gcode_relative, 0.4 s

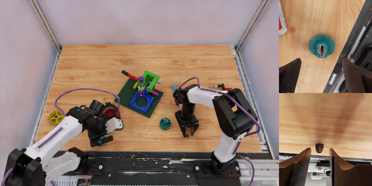R 163 -193 18, -26 -5 -96, 20 -98 0, 35. L 130 229 63, 6 -26 -96, -97 -25 1, 73. Camera -172 22 954, 52 2 -86, 1 -100 -2

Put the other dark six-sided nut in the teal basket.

T1 G91 G1 X-0.1 Y-0.3 Z0.3 A0.0 B0.0 C0.0 S36.5
T2 G91 G1 X0.0 Y0.0 Z0.0 A0.0 B0.0 C0.0 S73.8
